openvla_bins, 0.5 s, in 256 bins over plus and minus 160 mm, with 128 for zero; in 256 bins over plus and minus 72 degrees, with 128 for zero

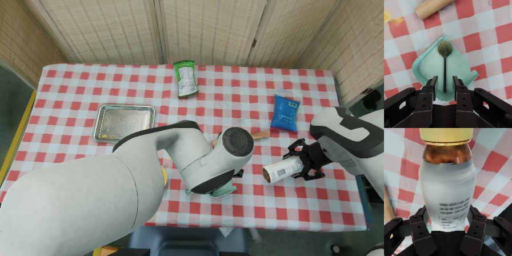R 352 135 785, -40 47 79, 33 88 -35, 58. L 98 151 768, 0 38 93, 94 32 -13, 24. Camera 878, 1 -37 -93

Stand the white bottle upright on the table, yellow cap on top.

129 128 127 129 133 127 54 120 128 128 128 129 127 71
